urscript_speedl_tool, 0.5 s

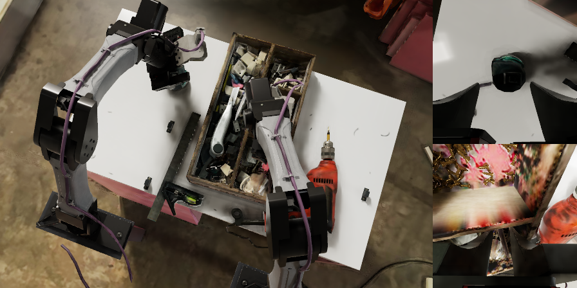R 137 1068 212, 27 96 -2, 93 -26 -26, 28. L -120 1059 445, 47 88 9, 14 2 -99, 84. Camera 1112, 0 97 23, 100 0 0

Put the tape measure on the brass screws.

speedl(in_tool([0.000, -0.002, 0.005, 0.00, 0.00, 0.00]), a=5) # right
rq_move(175) # right
speedl(in_tool([-0.003, -0.001, 0.005, 0.00, 0.01, 0.00]), a=5) # left
rq_move(5) # left
